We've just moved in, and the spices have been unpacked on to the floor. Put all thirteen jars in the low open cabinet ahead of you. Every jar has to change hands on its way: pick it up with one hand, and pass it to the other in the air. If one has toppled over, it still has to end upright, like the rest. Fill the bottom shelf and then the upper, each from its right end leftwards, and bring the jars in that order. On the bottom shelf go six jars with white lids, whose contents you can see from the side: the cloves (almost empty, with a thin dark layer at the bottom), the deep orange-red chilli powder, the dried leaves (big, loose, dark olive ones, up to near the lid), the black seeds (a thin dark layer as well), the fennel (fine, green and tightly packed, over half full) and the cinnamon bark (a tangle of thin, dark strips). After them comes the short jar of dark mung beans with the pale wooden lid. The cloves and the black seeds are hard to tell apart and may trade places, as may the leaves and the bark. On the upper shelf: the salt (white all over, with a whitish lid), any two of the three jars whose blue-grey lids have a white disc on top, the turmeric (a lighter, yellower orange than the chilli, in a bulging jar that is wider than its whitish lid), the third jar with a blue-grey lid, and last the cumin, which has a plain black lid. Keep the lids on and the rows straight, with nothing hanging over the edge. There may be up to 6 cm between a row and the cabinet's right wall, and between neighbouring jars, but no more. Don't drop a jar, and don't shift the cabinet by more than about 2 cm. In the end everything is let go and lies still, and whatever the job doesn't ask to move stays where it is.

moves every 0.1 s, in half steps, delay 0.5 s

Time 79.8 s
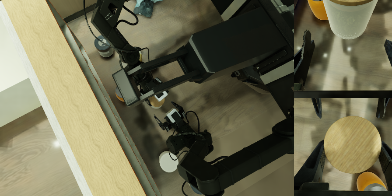C580 R512707284537580453422500438067 L518716275446554565577500564097

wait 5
L490504511
L480506523
L466512541502502501500
L457514550
L463514542
L473508531501500503500
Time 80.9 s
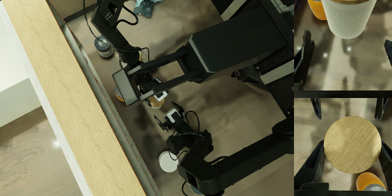C580 R512707284537580453422500438067 L517716276446554565577501564097

L488504514502500501460
L496502507502500501460
L500502500500500500462
L500502500498500499480
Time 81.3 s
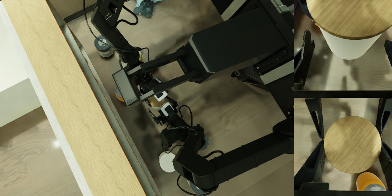C580 R512707284537580453422500438067 L510719284446553566578500563097

L500502500500500500481
L500500500500500500481
R500500500500500500534
R499500502500500500534
